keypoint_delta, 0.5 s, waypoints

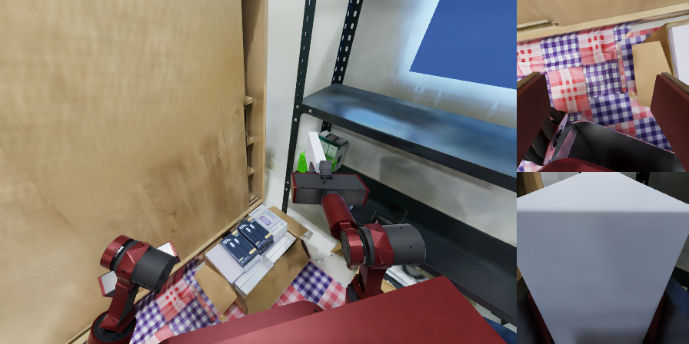R 165 371 460, 6 22 97, 100 -1 -6, 28. L -303 615 273, -20 94 28, 82 0 57, 59. Base. Head -14 40. Camera 1087, 0 64 77, 100 0 0

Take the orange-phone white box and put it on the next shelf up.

R531344520595497490537498482 L500500500504500503496500497 B500500500 E500500
